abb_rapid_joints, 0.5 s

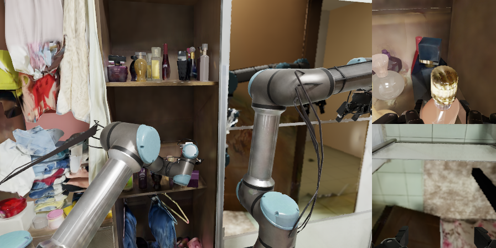R joints 0 -86 77 -81 -61 -91, 265 -899 417, 48 0 -88, -2 100 -1, 88. L joints -133 -144 -73 -2 114 -198, 655 -245 99, 80 -18 -58, -22 -98 0, 51. Camera -554 53 634, 95 -22 -22, -23 -97 0
T_ROB_R: MoveAbsJ [0.2,-86.5,77.4,-81.3,-61.1,-90.7], vmax, fine, tool0;
T_ROB_R: g_MoveTo 87.6;
T_ROB_L: MoveAbsJ [-132.5,-144.4,-73.0,-1.6,114.4,-198.1], vmax, fine, tool0;
T_ROB_L: g_MoveTo 51.4;

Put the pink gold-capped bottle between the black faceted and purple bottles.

T_ROB_L: MoveAbsJ [-132.5,-145.3,-72.9,-0.9,114.3,-198.1], vmax, fine, tool0;
T_ROB_L: g_MoveTo 11.3;
